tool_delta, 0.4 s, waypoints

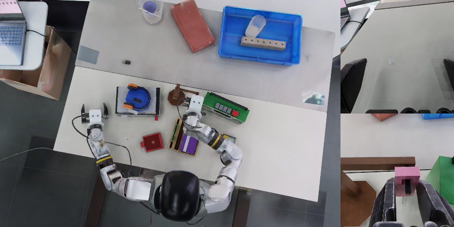R 110 1243 272, 18 58 80, 97 1 -22, 20. L -337 1302 253, -20 36 91, 96 25 11, 81. Camera 1333, 0 99 16, 100 0 0

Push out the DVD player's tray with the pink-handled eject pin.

R495500492500500500489 L500500500
